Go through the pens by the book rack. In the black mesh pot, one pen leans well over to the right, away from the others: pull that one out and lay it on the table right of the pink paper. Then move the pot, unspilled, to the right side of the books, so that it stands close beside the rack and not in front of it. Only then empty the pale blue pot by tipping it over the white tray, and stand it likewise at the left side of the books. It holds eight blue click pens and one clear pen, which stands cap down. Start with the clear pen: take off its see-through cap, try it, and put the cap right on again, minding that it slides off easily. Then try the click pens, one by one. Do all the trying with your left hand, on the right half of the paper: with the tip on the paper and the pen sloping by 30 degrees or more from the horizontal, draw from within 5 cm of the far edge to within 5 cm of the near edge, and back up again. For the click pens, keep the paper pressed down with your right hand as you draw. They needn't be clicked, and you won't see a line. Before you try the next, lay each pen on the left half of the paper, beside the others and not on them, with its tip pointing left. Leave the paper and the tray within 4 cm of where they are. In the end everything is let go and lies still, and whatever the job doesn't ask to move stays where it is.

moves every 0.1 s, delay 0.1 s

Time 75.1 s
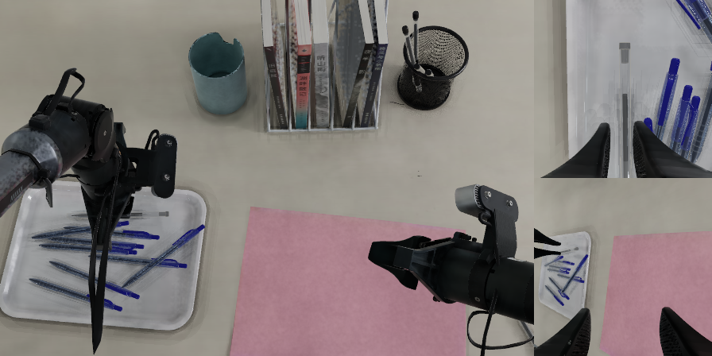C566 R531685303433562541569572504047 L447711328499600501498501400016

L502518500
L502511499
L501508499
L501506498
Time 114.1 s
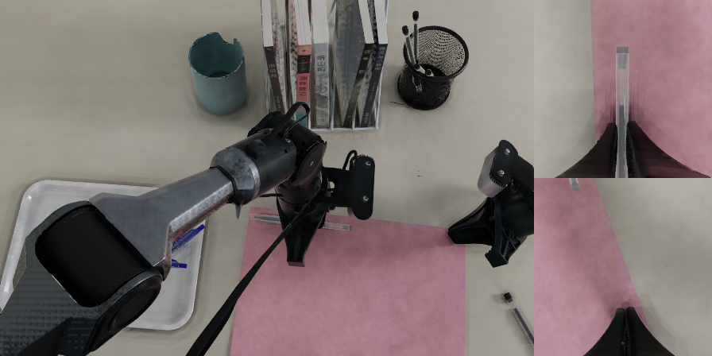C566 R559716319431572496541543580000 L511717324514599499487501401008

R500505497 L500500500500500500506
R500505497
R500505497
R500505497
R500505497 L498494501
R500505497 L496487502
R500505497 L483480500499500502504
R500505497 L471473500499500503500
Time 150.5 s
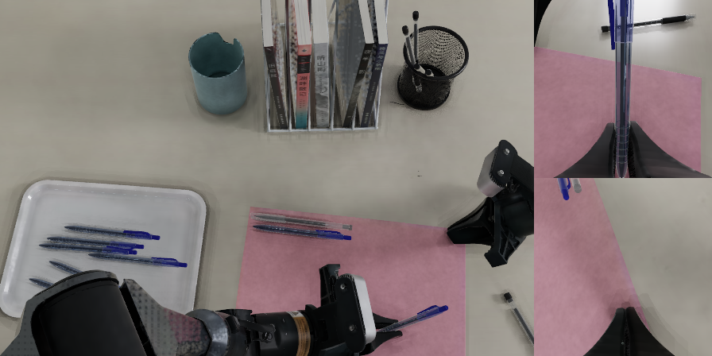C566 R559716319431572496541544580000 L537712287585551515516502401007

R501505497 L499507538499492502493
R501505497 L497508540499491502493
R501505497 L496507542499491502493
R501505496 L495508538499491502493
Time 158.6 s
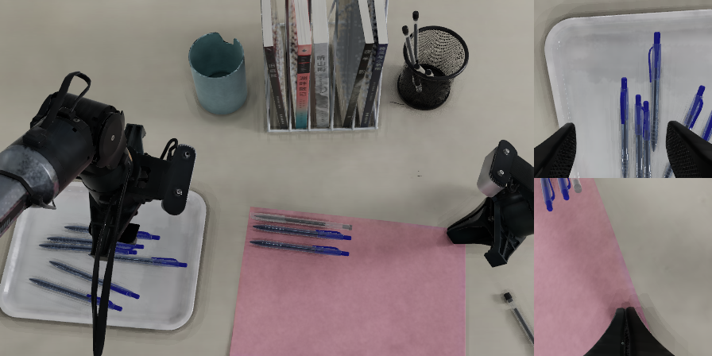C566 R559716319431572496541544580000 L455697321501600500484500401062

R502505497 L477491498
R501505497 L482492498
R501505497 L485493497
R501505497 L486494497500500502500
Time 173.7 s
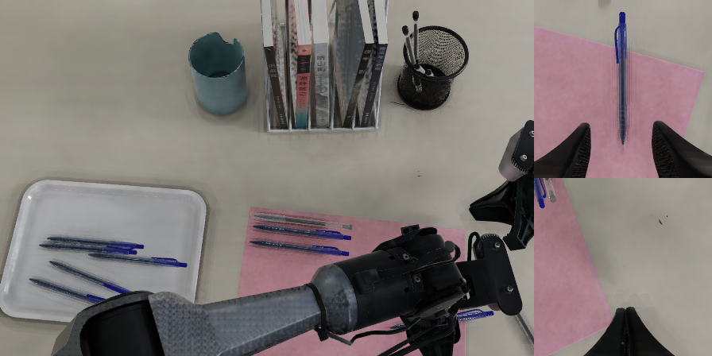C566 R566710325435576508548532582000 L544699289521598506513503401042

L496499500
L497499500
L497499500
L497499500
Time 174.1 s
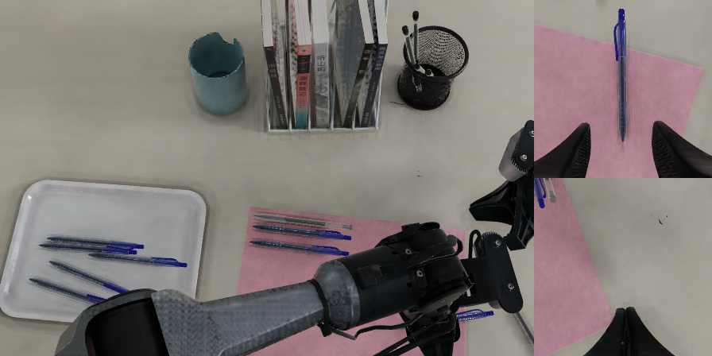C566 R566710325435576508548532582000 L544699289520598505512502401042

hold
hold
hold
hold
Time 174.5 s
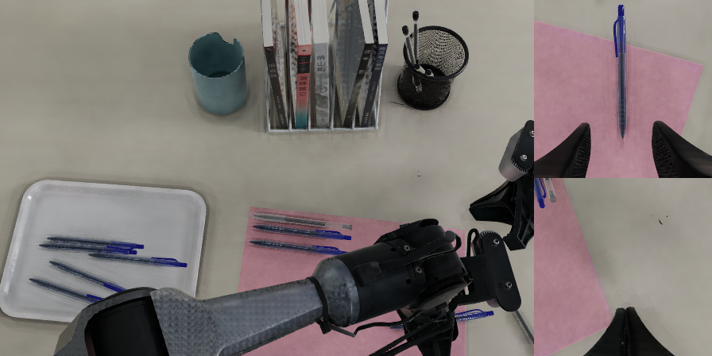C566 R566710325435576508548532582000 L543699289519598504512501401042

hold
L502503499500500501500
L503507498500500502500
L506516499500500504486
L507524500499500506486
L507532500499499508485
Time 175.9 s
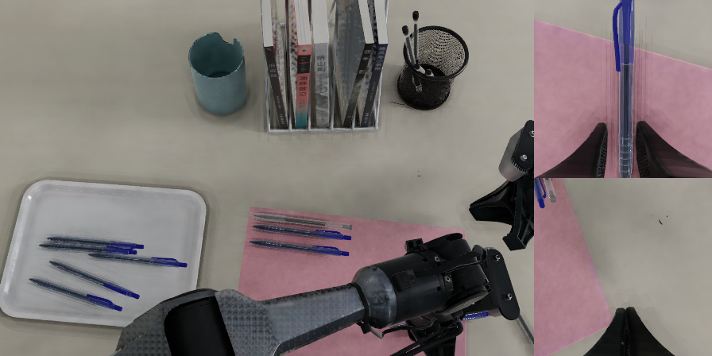C566 R566710325435576508548532582000 L546717290507600500513499401020

L504503499
L503503499
L503503499
L501502499500501500480
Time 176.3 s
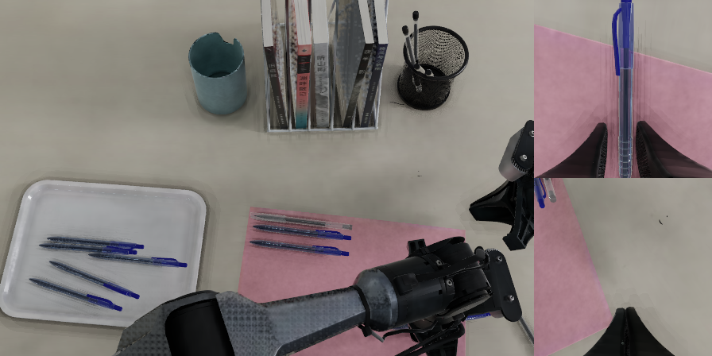C566 R566710325435576508548532582000 L547717290508600502513501401020

L499503499500500501480
L497503501500500501494
L497502501500500501494
L498502501500500501494
L497496501499500499494
L497490501499499498494
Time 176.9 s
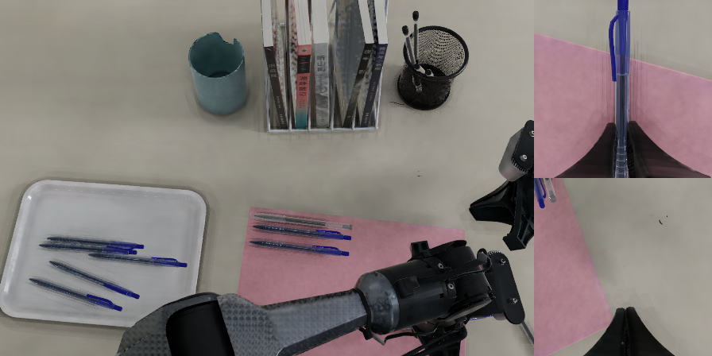C566 R566710325435576508548532582000 L547717289509600502512501401007

L496480501500500496494
L496470500500500494494
L498467500500500492494
L502466502501500491494
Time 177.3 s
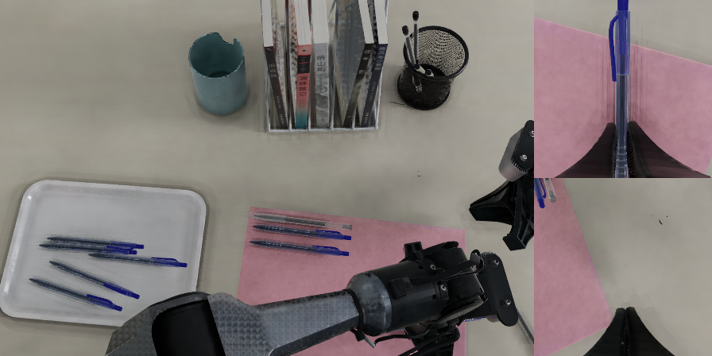C566 R566710325435576508548532582000 L545714289510600503512501401007

L504474502500500493494
L504482501500500495494
L503486501500500497494
L503487501500499497494
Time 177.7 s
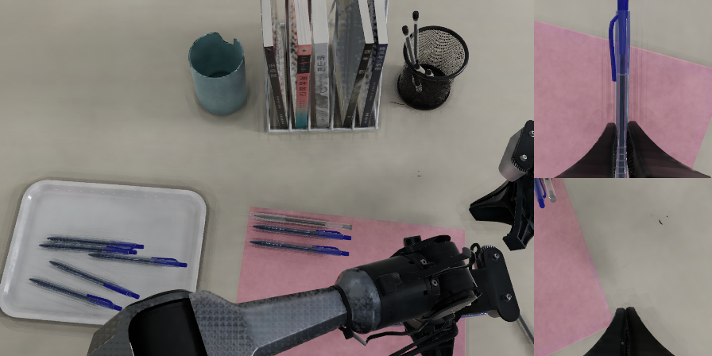C566 R566710325435576508548532582000 L545710289514599503512502401007

L503487501500499497494
L503487501500500497494
L503488501
L502492501
L501496500
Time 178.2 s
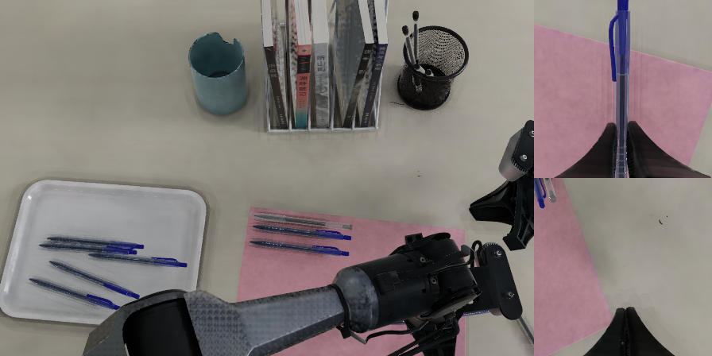C566 R566710325435576508548532582000 L546708289516599503512502401007

L501498500
hold
hold
hold
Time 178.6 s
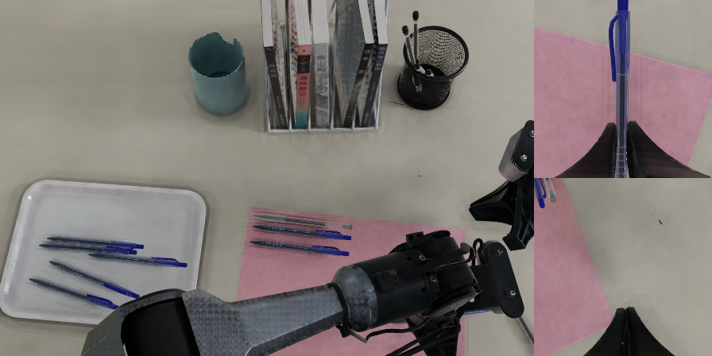C566 R566710325435576508548532582000 L546707289517599503512501401007

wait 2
L498500504502499498494
L497499507504498497494
L495498515508495491494
L495497522511493487494
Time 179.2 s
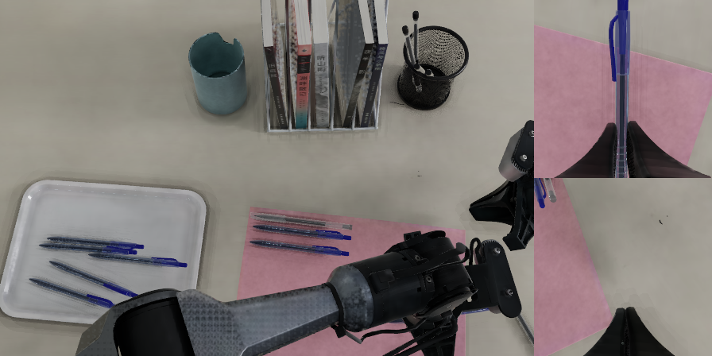C566 R566710325435576508548532582000 L546707289518598504513502401007

R499499498499499501500 L495496528513492482494
R497498496 L496495531514493480494
R492493487494497502500 L496494531513493479494
R487489480491495504500 L496494530512494478494
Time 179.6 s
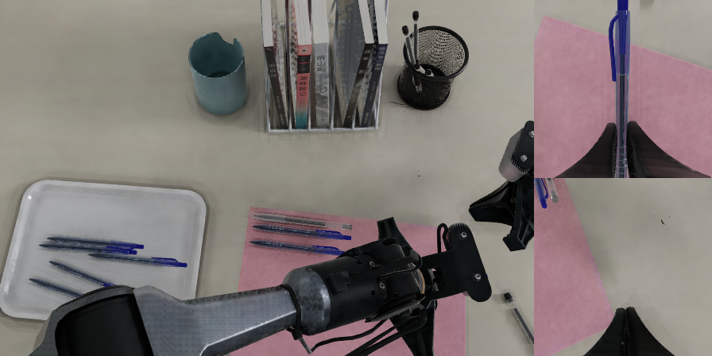C566 R566710325435576507547532582000 L543706296532593517521510403007

R484495478490495504500 L496493529511495477494
R483503481491496504500 L496492528510496476494
R486512488494497502500 L497491527508497475494
R489517494496498501500 L497491526506498474494
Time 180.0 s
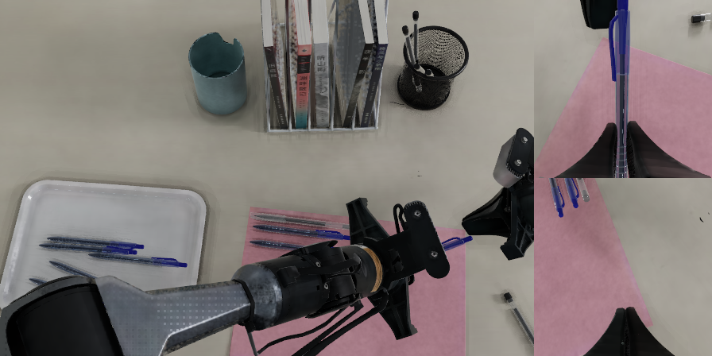C566 R562708319432573498543542580000 L540704307553578532532516407007

R493517497 L497492524505498475494
R496514500 L497493521503498477494
R498510501 L498494515502499482494
R498510502 L498498511501500485494
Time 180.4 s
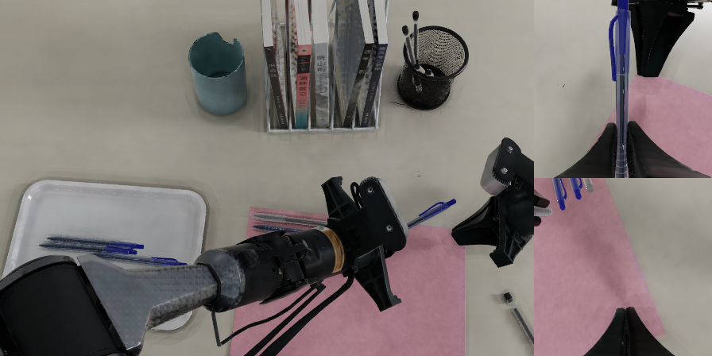C566 R560712317432573494541544580000 L539701316570560538540511409007

R498510502 L498501507500501488494
R498509501 L498503505500501490494
R498509501 L498503504499501491494
R498508501 L498503503499502491494
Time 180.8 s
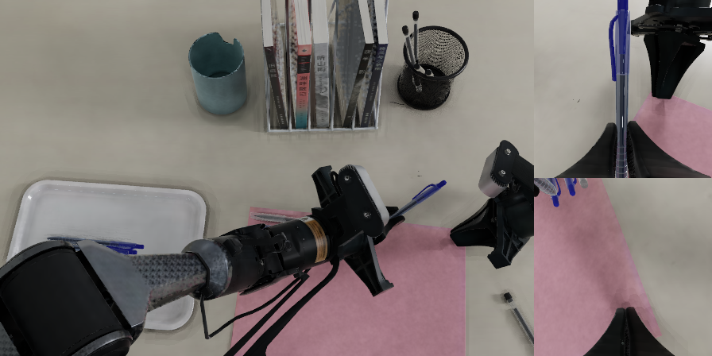C566 R560714317432573494541544580000 L538700320577550539542507409007

R498508501 L498503503499502491494
R499508501 L498503503499502491494
R498507501 L499504500499501494494
R498506501 L500504497499501496494
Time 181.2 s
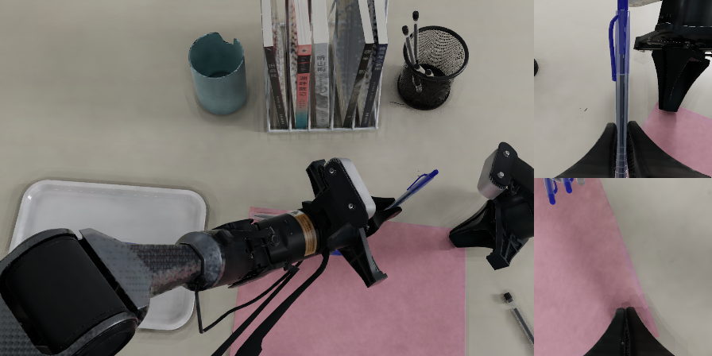C566 R560715317432573495541544580000 L537699323581543539542503409007

R499506501 L500505495
R499506500 L500505495
R499506500 L500506496
R499506500 L500506496
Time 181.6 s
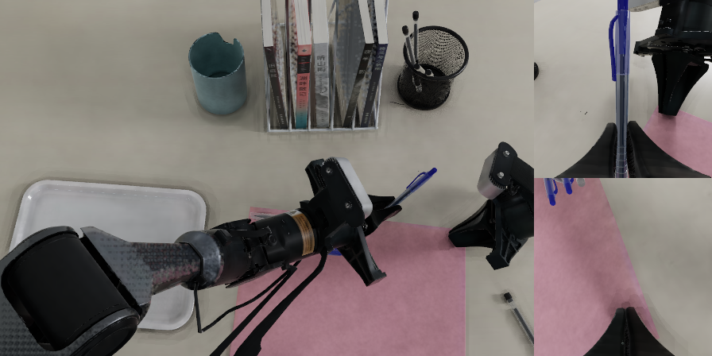C566 R559716318432573495541544580000 L537699323582541539542503409007

R500506500 L500505497
R501505500 L500502498
R501505500 L500501498
R501505500 L501500499
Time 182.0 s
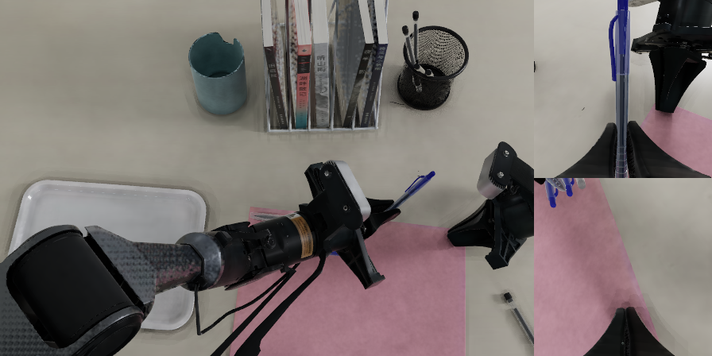C566 R559716318431572495541544580000 L537700323583541538541502409007

R501505500
R502505500
R501505500
R501505500
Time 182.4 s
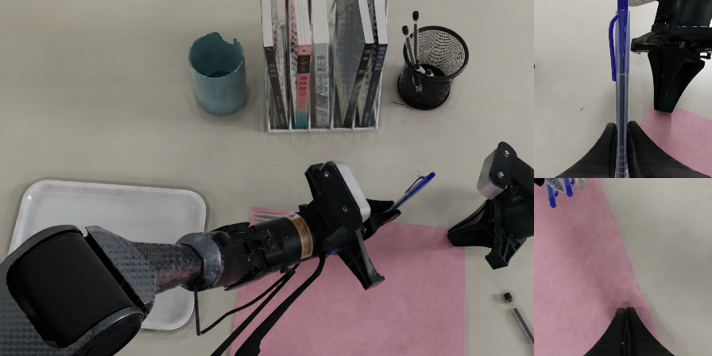C566 R559716318431572495541544580000 L537700322583541538541501409007

R502505500 L500504501
R502505500 L501510501
R501505500 L501515501
R501505500 L502518501
R502505500 L502515502
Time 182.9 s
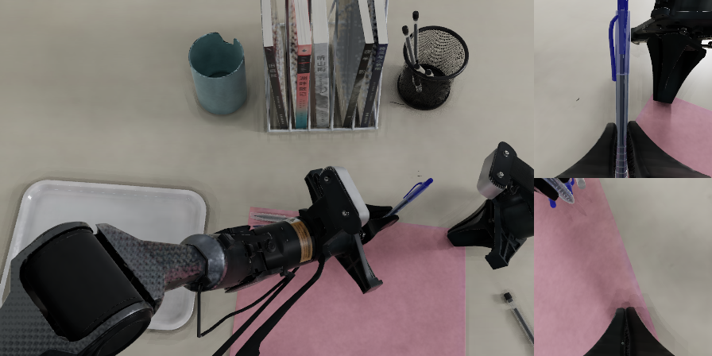C566 R559716318431572495541544580000 L537704322583542537541500409007

R502505500 L501510503
R501505500 L501505502
R501505500 L500506499500500501494
R502505500 L501505487500502501494
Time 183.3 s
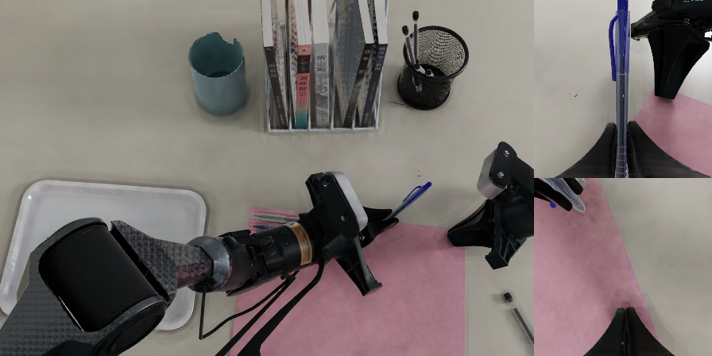C566 R559716318431572495541544580000 L538707322584540537541501409007

R502505500 L502504475500504501494
R501505500 L503505461500507502494
R501505500 L503506453500509502494
R502505500 L501506457499508503494
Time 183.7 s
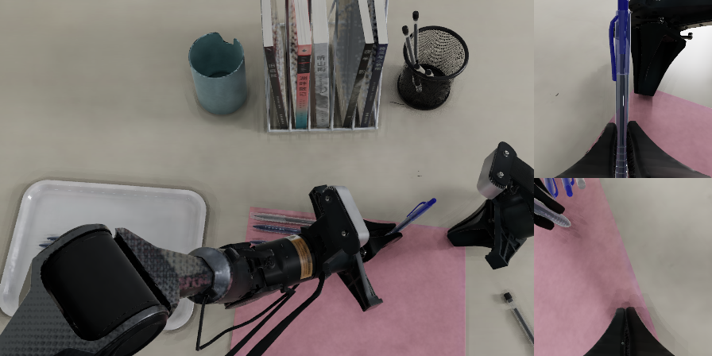C566 R559716318431572495541544580000 L539707315586539533536500407007

R502505500 L499505458499508502494
R501505500 L497506456500508503494
R501505500 L497506459500508502494
R502505500 L495506457500508503494
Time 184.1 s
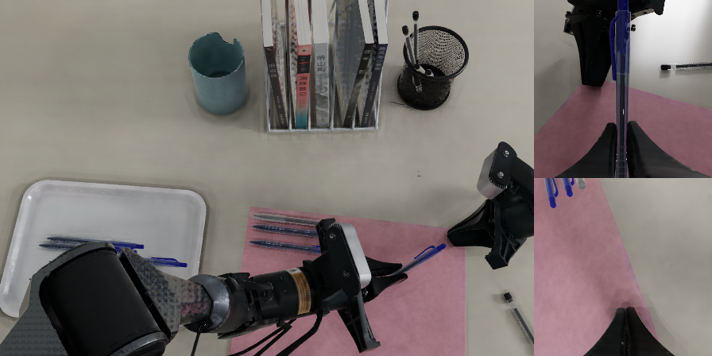C566 R559716318431572495541544580000 L539707302589539525527500404007

R502505500 L493506456500508503494
R502505500 L493506459500508503494
R502505500 L492505459500508502494
R502505500 L490506457500509502494
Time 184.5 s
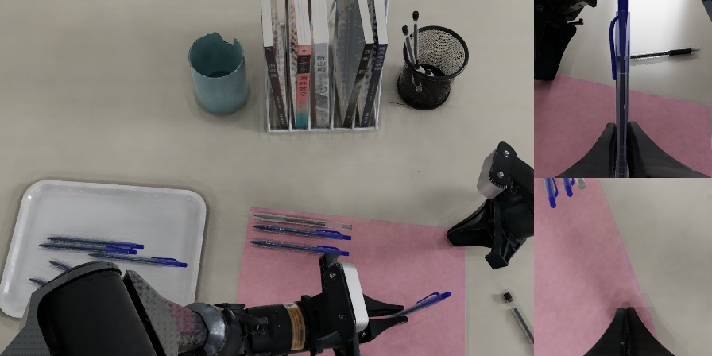C566 R559716318431572495541544580000 L538707290590539518519500402007

R502505500 L492506466500507503494
R502505500 L494506483500503503494
R501505500 L496508498500500504494
R501505500 L499507516500496503494
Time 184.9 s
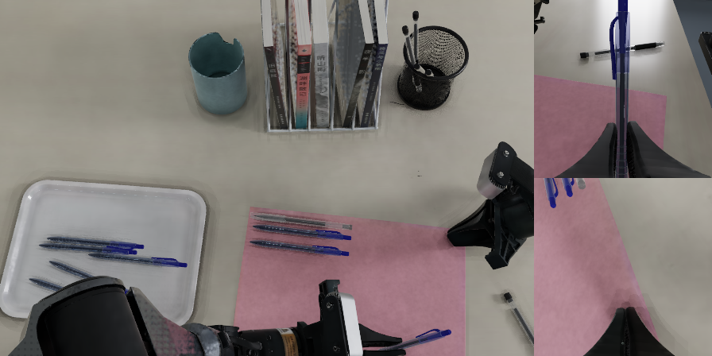C566 R559716318431572495541544580000 L537707280591539511512500401007

R502505500 L502507530500493503494
R502505500 L502507531500493503494
R502505500 L501507536500492503494
R502505500 L501507540500491503494
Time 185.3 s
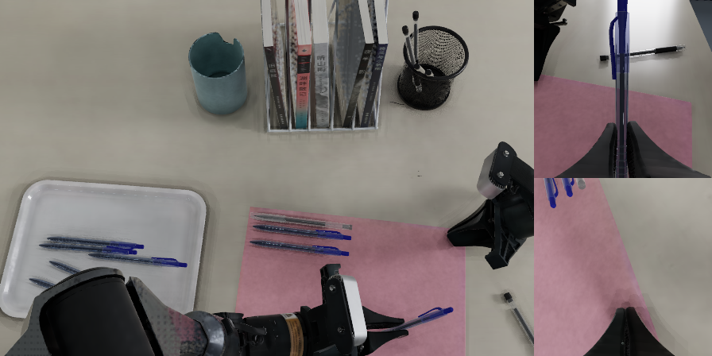C566 R559716318431572495541544580000 L538707287591539516517501401007

R501505500 L501507538500492503494
R502505500 L499507540499491504494
R502505500 L498507542499491504494
R502505500 L497507538499492503494
